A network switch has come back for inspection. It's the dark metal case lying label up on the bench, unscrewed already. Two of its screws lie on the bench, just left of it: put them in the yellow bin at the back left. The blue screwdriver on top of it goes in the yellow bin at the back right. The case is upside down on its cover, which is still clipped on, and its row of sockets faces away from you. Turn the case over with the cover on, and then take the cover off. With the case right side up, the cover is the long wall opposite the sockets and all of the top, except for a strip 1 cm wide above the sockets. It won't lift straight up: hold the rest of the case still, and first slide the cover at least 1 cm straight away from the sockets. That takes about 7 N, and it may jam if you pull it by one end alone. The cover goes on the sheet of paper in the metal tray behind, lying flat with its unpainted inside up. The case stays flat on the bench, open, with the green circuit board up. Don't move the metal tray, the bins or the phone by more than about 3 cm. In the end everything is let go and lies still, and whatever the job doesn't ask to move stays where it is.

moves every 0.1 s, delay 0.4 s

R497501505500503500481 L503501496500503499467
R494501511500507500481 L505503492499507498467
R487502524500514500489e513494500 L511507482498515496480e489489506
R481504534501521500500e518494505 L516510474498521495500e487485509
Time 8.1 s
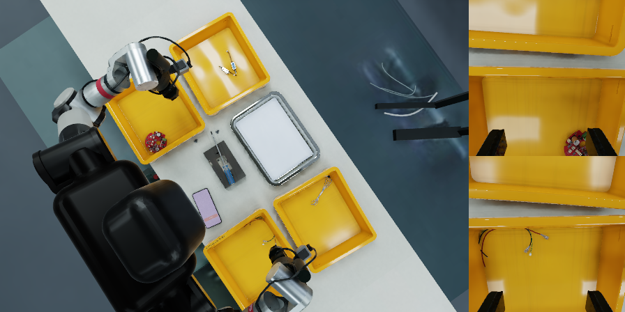C589 R540763163506600500552497414064e493718120 L441762319512599502557495418063e378720291

R473505544501526501500 L518512467498528495500
R470506551501530501500 L522514462497532493500
R469506555501531500500e532499531 L525514460497534492500e502495507
R469506555501531500500e533498537 L526514459497534492500e507496510
R468506556501532500500 L524515461497533492500
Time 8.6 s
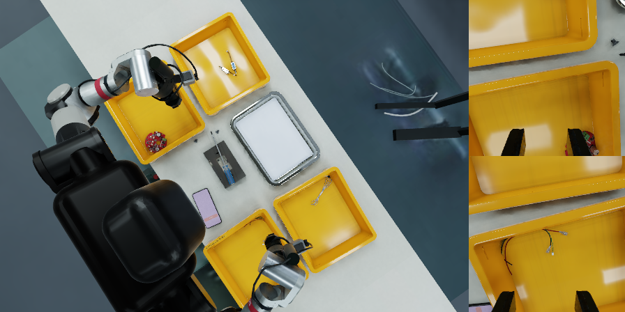C589 R533765174505600499525498403045e498717122 L446765311519598496533490406031e376717293

R467506557501533501500 L525515460497533492500
R467506557501532501500e517504555 L522512465497529493500
R468506555501531501500e510503556 L520510469497525494500
R468506555502531501500 L514507480498516496500
R468506555501532500500 L509504487499509497500
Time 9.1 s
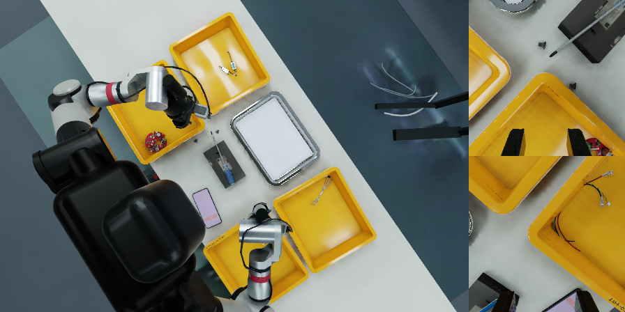C589 R518768202503600498463500407045e511719140 L459773290525594478470485406031e379717295

R470505549501528501500e490504550 L504502494499504499500
R475504542501523500500 L502500497
R484503528501516500500
R488501518500509501500
R496501508500504500500e506493508
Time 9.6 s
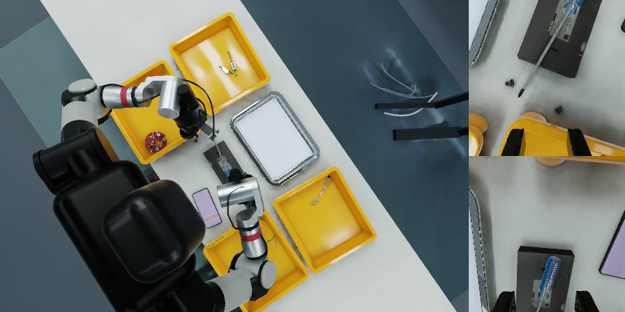C589 R501772229501600499416500445045e512722167 L466776279523591467441486421031e386720297

R499500503e509493503
R502500499
hold
hold
R499505500 L499502499502504500493
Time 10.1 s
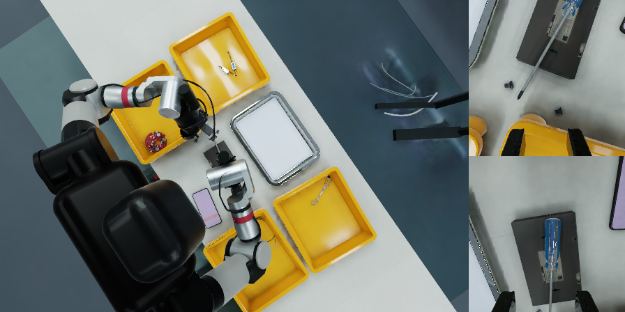C589 R495773240500600500407500465045e509723179 L466776279523591466440486421031e387720297

R498510500 L498504498504507501493
R494524500 L495508496510516503500
R491535500e501499499 L492510494514523504500
R490541499e500500500 L491512491516528505500
R495542498499498500500 L491515490518532506500
R495533499 L491515489519533506500
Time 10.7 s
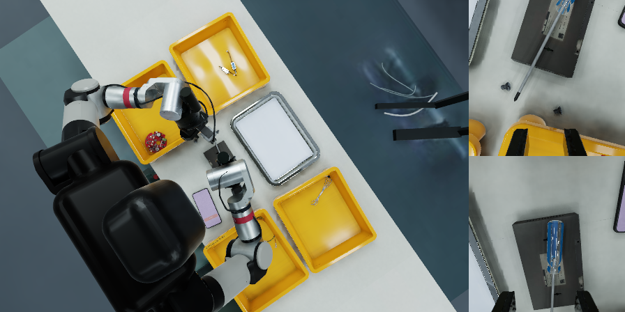C589 R495776241501600501407501464045e509722179 L465778278519593468434488426025e389721297

R496523498 L492514488519533506500e533498508
R498514500 L493516490516529505500e531496508
R498510499 L493517495514525504500
R499505500 L494525500508513503500
R499502499 L497531501502504501500e507499501
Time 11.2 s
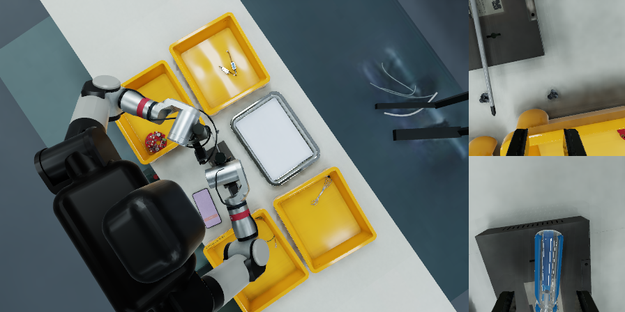C589 R492794241500600500407500463045e507724178 L460785273498600495405497468025e400721300

L497531505e506496504
L498526507
L499518505
Re504497502 L499511502
Re504496502 L499506501
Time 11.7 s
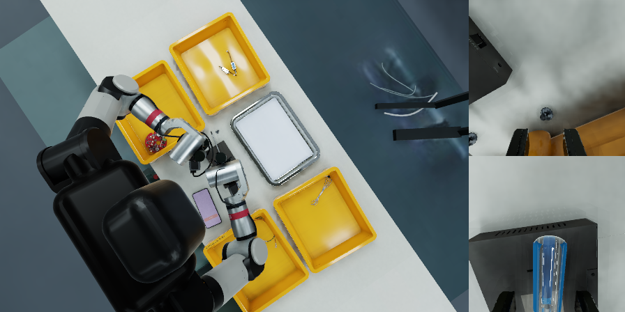C589 R492797241500600500407500463045e506725179 L457797270494599511400495495025e409721300

L500502501e504497503
Le504497503
hold
hold
hold
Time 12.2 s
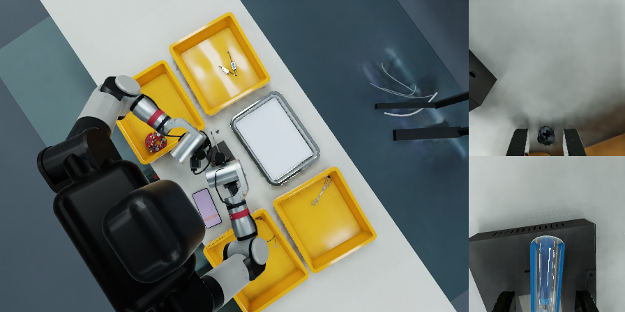C589 R491798241500600500407500463045e507724179 L457804272494599511400494495025e410721300

hold
hold
hold
R500500500500500500460 L500501500500500500475
R500500500500500500460 L500501500500500500475
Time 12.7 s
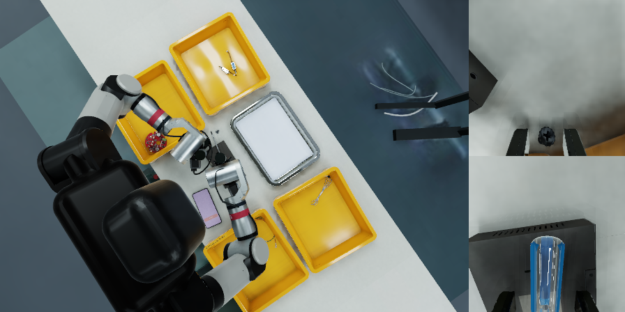C589 R491798241500600500407500463045e507724179 L457804272494599511400495495025e411721301

R500500500500500500469 L499500500500500500487
R500500500500500500476 L499500500500500500487
R500500500500500500476 L500500500500500500487
R500500500500500500476
hold
hold
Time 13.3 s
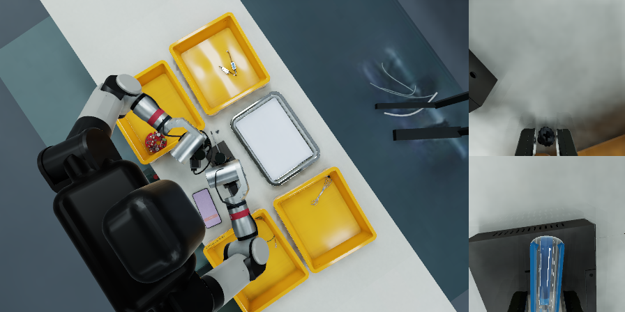C589 R491798241500600500407500463024e507724179 L457804272494599511400495495014e411721301

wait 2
R500494500 L500493499
R500488500 L501486498
R500478501 L503468497
R501471501 L504454496
R517468491501501498490 L513458517500488497490e505479519
R533469480501501497490 L519467539499475495490e499474523
R548483468501501496490 L523481558500467495490
R554496463502501495490e526482454 L523494563499464495490
R557502458501502495490e522480450 L522500565499462495490
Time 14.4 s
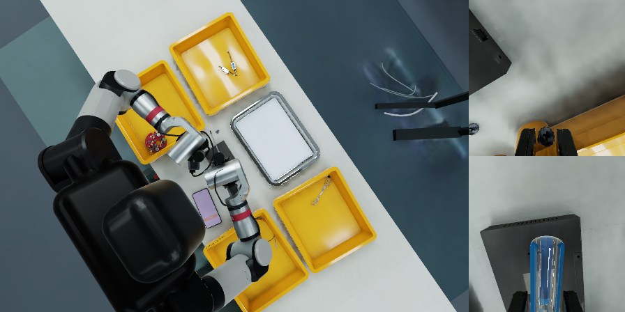C589 R491790240500600500407500463024e509722179 L457793271493599511400494495014e412718304

R557501459502502495490 L521499565499462494490
R557501459502502495490 L521499565499462494490
R557501459501502495490 L521499565498462495490
R557500459501502495490 L521512556498467495490
R557501458501502495490e498484464 L520526547499472495490
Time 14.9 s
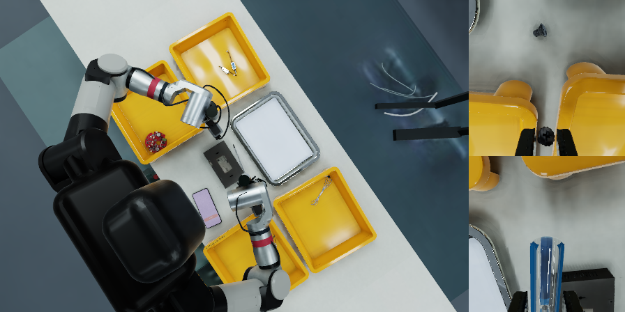C589 R517782223508600503407509464024e522713158 L470785301498600506424502435014e410709311

R558501458501502495490e495487468 L510536524499484498490
R556502458501503495490 L504538506499495499490
R557500458501503495490 L501529498
R557501458501502495490 L500518498
R558500458501503495490 L502507500501500500515
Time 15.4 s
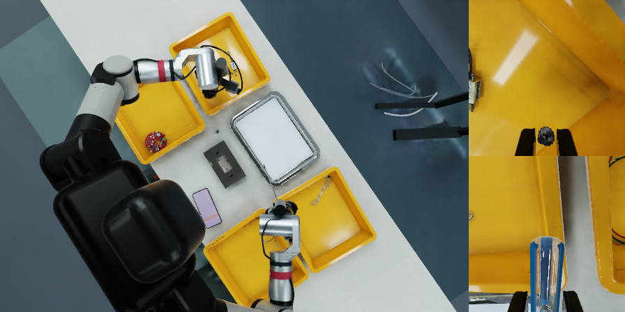C589 R546782203517598507408518466024e525702138 L479792329503600504472505404014e416710310

R557501458501503495490 L501503499500501500515
R549514464501502496490e496510502 L502499499500500500512
R540527470501502497490e495522512 L502499499
R517540485 L502499499
R505541496
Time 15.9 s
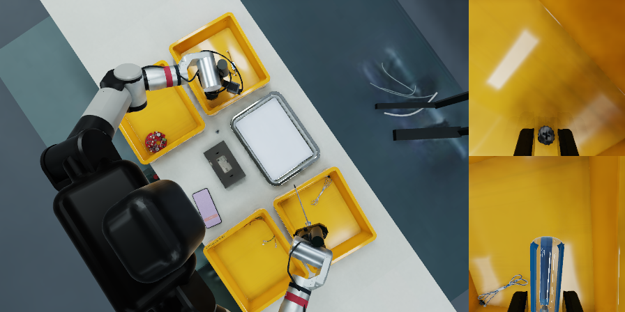C589 R576782182526596509409527469024e524696130 L479803330504600504474505404021e421714306

R498532502
R498520501
R500508501500500500514
R499503501500500500512
R500501500500500500510
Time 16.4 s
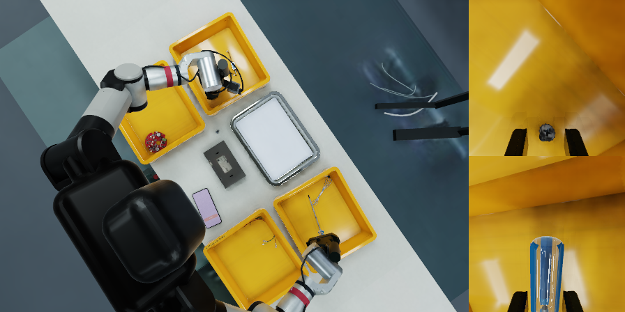C589 R589797172530595509409531471024e522704135 L480803330504600504474505404027e421714306

hold
hold
hold
hold
hold
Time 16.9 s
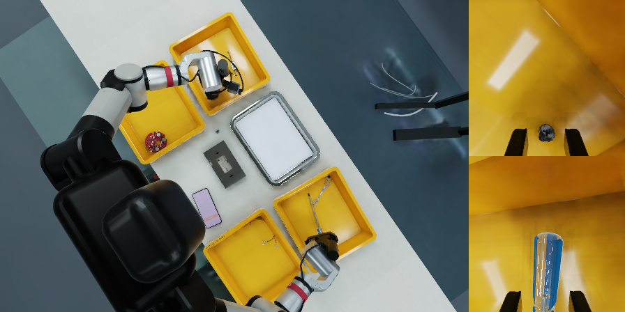C589 R589801172530595509409531471035e522707138 L480803330503600504474505404027e421714306

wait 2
R500493500 L500494499
R500487500 L499488499
R500471498 L497473501
R498460499500498500500 L497461500
R486464510500484499465 L500462484500487499500
R471476519501471499465 L500470467500475500500
R461490524501466500478 L500486456501470500500
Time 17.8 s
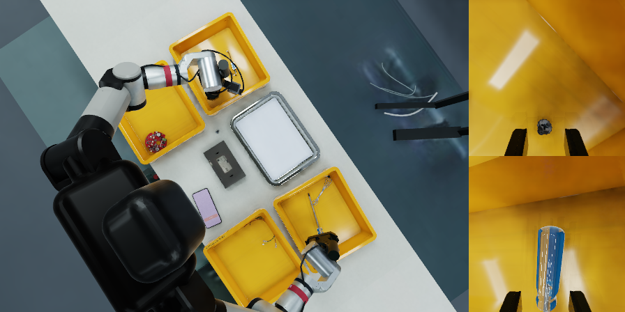C589 R589798173529595510409531471035e522706137 L480800329504600504473505404027e421713307

R462498523501465499500 L502497454501467499500
R460501525502465500500e494502493 L502504450499467500500
R461501524501465500500e495504496 L503503452500467500500
R461501527502465500500 L503502451500466500500
R460501526502465500500 L502502450500466500500
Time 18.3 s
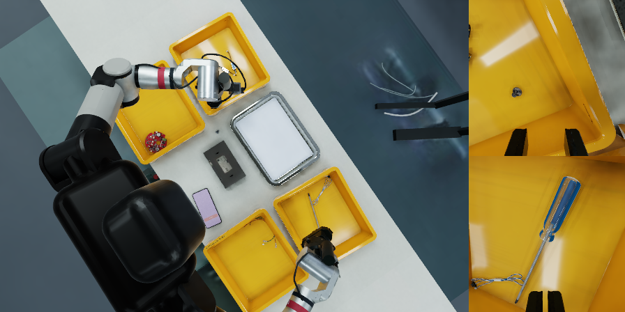C589 R579784181525595521425533442000e522695126 L480784318502600506506506400027e415711309

R461500527502466500500 L502502457500471500500
R461500527501465500500 L502502462499476500500
R461499528501465500500 L500502475499483500500e506502495
R461499528502465500500 L500502484500490500500e505496504
R461500528502465500500 L500500496501496500500
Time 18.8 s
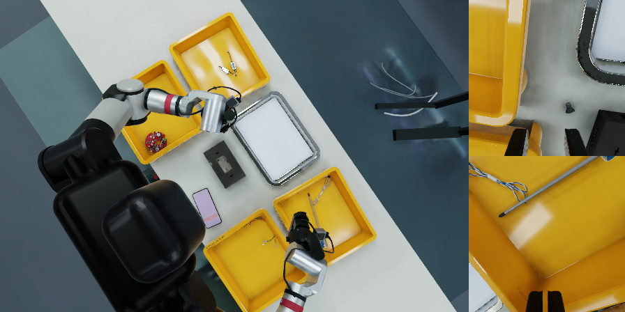C589 R557784196505593536483536408000e521696125 L481786291498600507569507428027e419723297

R461500527502465500500e502516524
R461499527502465500500e502517527
R462500528502465500500 Le502491512
R462500528501465499500 Le503488514
R462499527501465499500 L500500503
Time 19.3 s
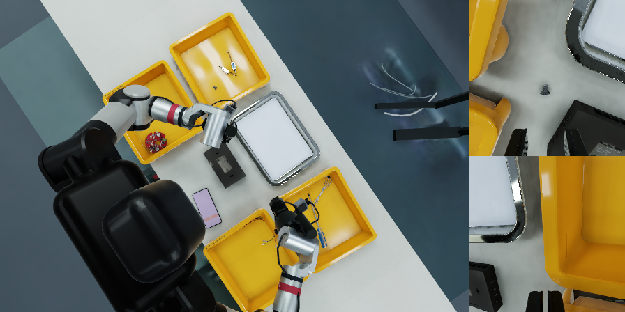C589 R537784210482592534543538418000e524701134 L481786281496600506583507445027e422725293

R467499523502469499500
R472500520501473500500
R481501513500482500500 Le504488513
R487500510500489500500 Le505486515
R495501502500495500500 L500499503
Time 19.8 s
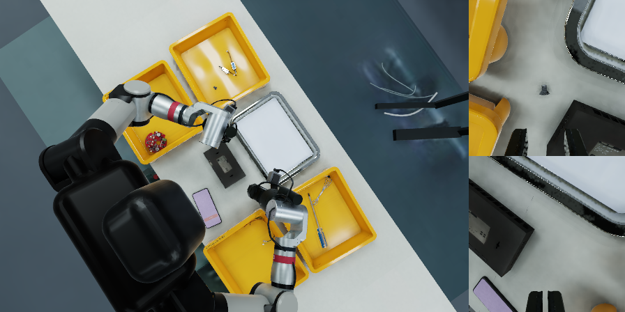C589 R517784224466592519584539462000e525707150 L481786281497600506583506445027e423723296

hold
hold
hold
hold
hold
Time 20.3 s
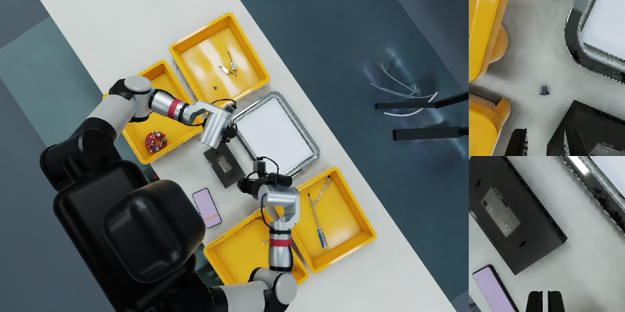C589 R510784230462592511590540484000e525709160 L481786281496600506583506445027e423720299

hold
hold
hold
L499507501500498500500
L499515502500497500500
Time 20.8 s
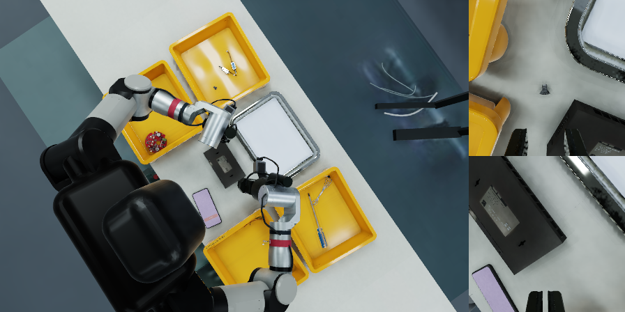C589 R510784229462592511590540484000e525709160 L481786281496600506583506445027e424720300

L498526502
L498532501
L496532501
L497529500
L498520500
L498512499
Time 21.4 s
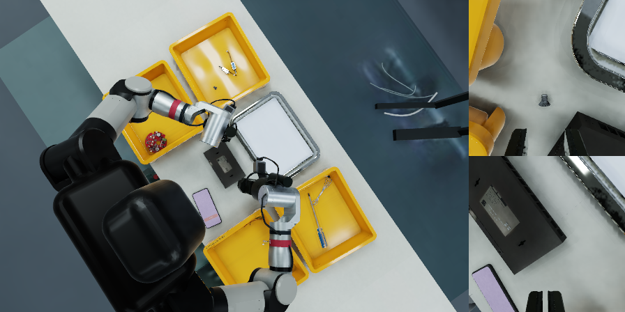C589 R510784229462592511590540484000e525709160 L481793282497600506585506447027e423721298

L499506499
L499503499
L500501499
hold
hold
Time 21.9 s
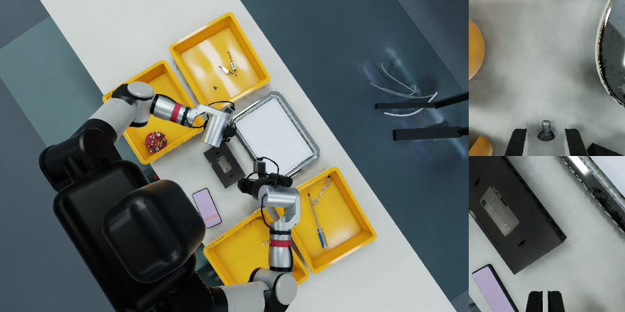C589 R510784229462592511590540484000e525709160 L480804283496600506585506447027e423723295

L500500499500500500473
L500500500500500500473
L500500500500500500486
L500500500500500500487
L500500500500500500487
hold
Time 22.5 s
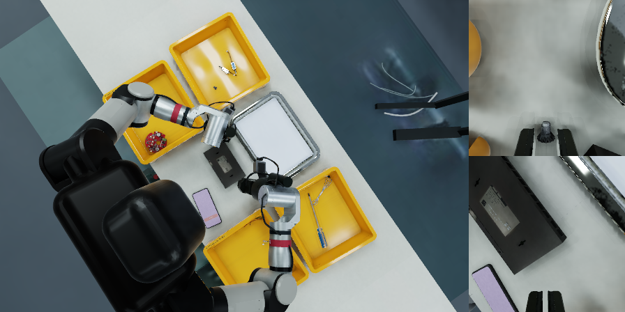C589 R510784229462592511590540484000e525709160 L480804283496600506585506447015e423723295

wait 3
L500494499
L500487499
L502471499
L503458500
L503457518501506498490
L499463536501512498490
L495479555502516498490
L494493563501518498490
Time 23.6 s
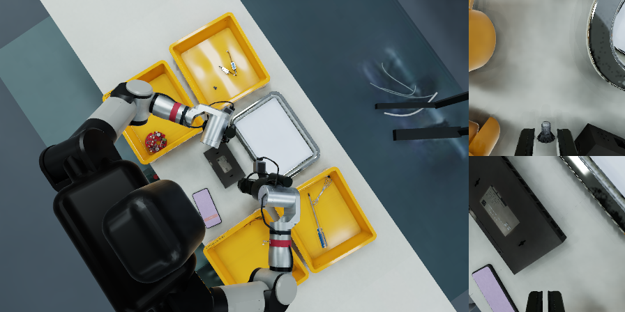C589 R510784229462592511590540484000e525709160 L480796282495600506585507447014e422722298

L491499567502518499490
L491499566502518498490
L491499565501518498490
L490499567501518499490
L493514556502515499490
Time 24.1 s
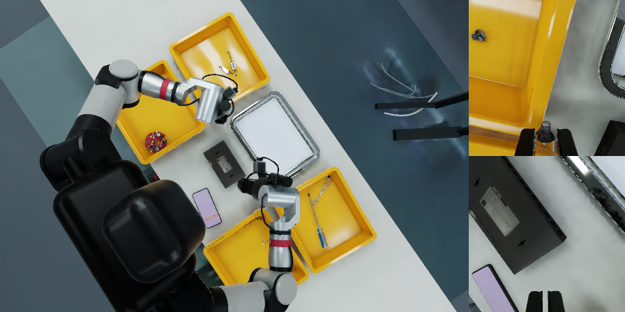C589 R510784229462592511590540484000e525709160 L479785304501600507567505426014e416711309

L496529545502511498490
L496538520500506499490
L499536505
L501526498
L501516500
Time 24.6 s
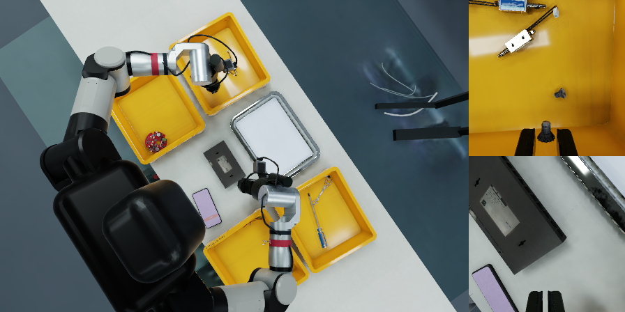C589 R510784229462592511590540484000e525709160 L475789335506599509539506408014e412704314

L502506502500499500515
L502502500500500500515
L502499500500500500512
hold
hold
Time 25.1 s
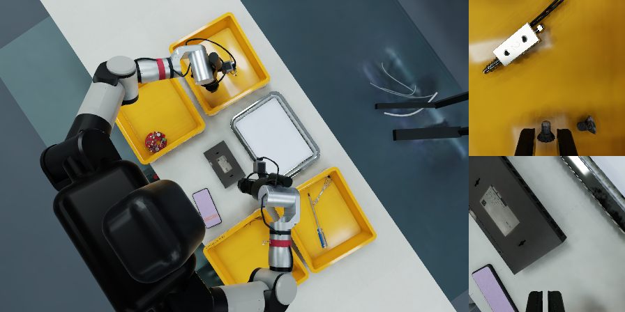C589 R510784229462592511590540484000e525709160 L474802338507599508536505407015e417709310

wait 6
L500494500
L500488500
L500472501
L499460501
L502461482496507499473
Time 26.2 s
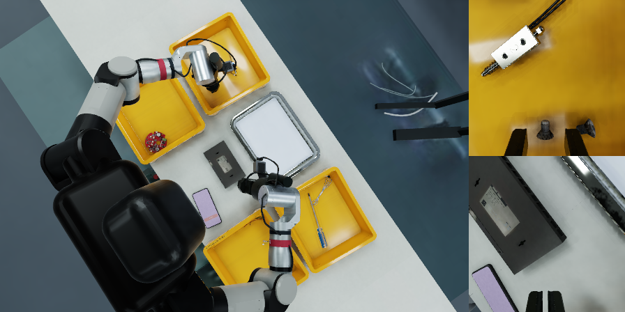C589 R510784229462592511590540484000e525709160 L475803338507599508536505407027e418710310

L504469461492513500473
L505484445489517501486
L507494441487518500500
L507500436486519501500
L506501436487519501500
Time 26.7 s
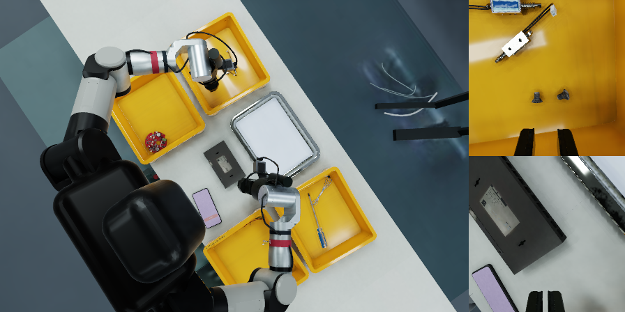C589 R510784229462592511590540484000e525709160 L475787332507600503531501405008e412703315

L508499435487519500500e512518487
L507499436486519500500e515520485
L507499443487516500500
L506499452490514500500
L504500468494510500500
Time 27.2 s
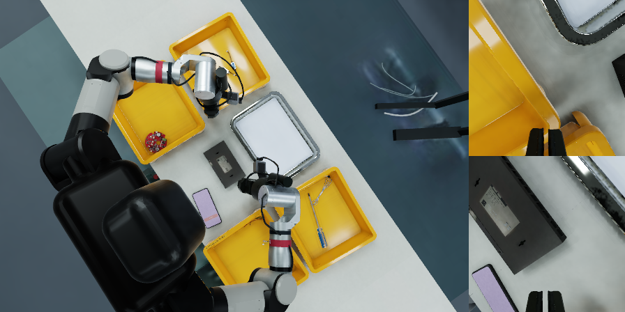C589 R510784229462592511590540484000e525709160 L478784301502598479498479402000e415706313

L503500480496506500500
L501500492498503500500
L501500497
hold
hold
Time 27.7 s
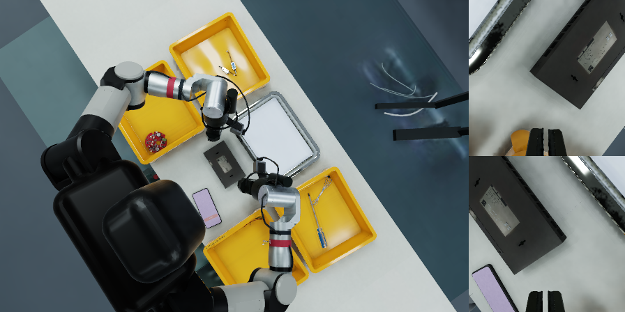C589 R510784229462592511590540484000e525709160 L480784278494593463476462410000e421712307

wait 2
R500506500 L500506499
R499513501 L500513499
R497528501 L500528499
R497539501 L500539498
R497536500 L499536498
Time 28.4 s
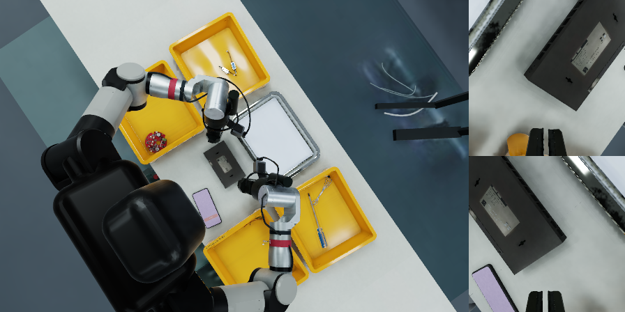C589 R510784229462592511590540484000e525709160 L481784276493592461474461412000e422713306

R497528500 L499528499
R498518501 L499518500
R498511500 L499512500
R499505501 L500506501
R499502501 L500502501
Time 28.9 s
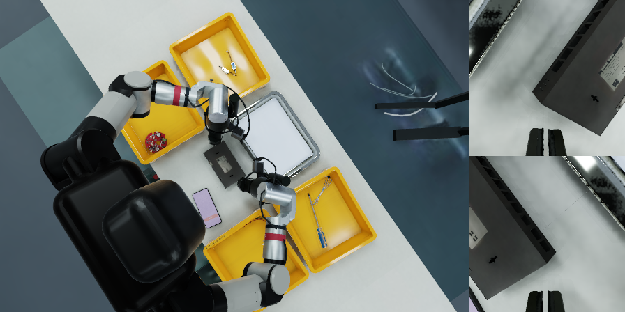C589 R510799230462592511590540484000e521714164 L481799275493592461474461412000e425718301

hold
hold
hold
R498501502 L502501499
R497501504 L503501497
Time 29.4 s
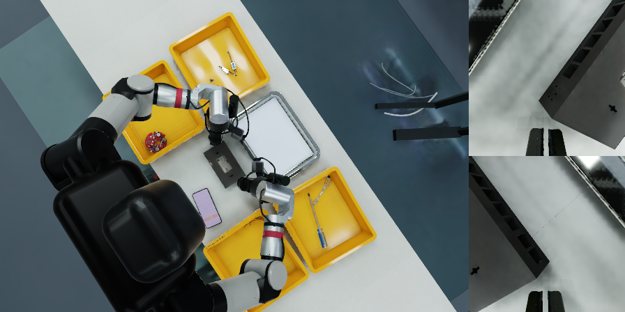C589 R509803230462592511590540483000e519716166 L481803275493592461474460412000e426719299

R497499505 L503500495
R497498506 L503499495
R497498506 L504498495
R496497507 L505498494
R494496508 L505497492
R493496510 L506497490
R493494510 L506495490
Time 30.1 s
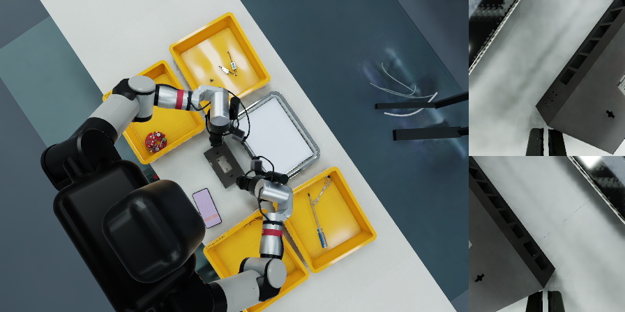C589 R508803231462592511590540483000e519716167 L482803274493592461474461412000e426719299

R493491510 L506493491
R494487510503499500500 L506488491
R495483510504500499500 L507484492499500497500
R496480510505500497500 L507480491500500494500
R495478509507499495500 L506478491501500491500
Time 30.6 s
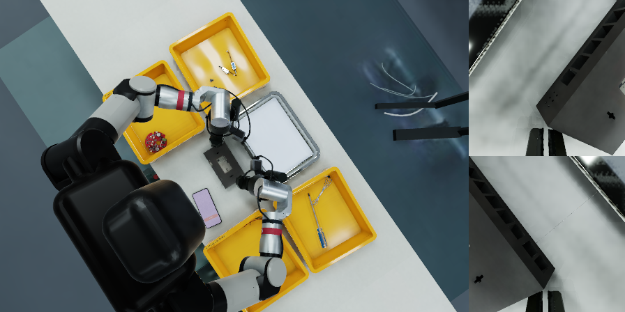C589 R508803231463592509591538482000e519716167 L482803273492593463475462411000e427719299

R496476509509499492500 L507477491504500488500
R497475508511499489500 L509475491506500485500
R499474507514498484500 L510475488508500480500
R500474506516497481500 L511475487511500477500
R501477504520496478500 L512477485513501473500
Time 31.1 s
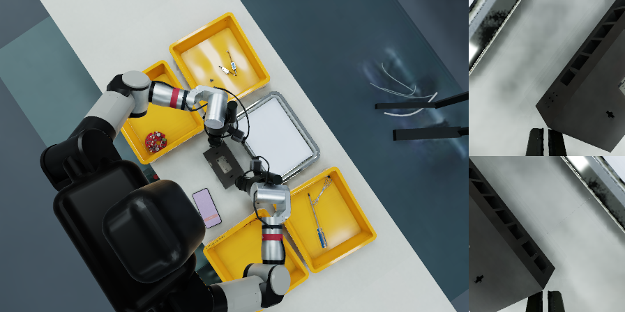C589 R509796231471595513594531484000e522714161 L482796273498595468473469409000e421718302

R503480503523496475500e481509458 L513480483514501470500
R501485502524495475500e470514454 L511485481513502468500e454519475
R502488502526495476500 L510489481513503467500e450522464
R500492502525494476500 L507494482512503468500
R498495502522495479500 L505496483512504468500
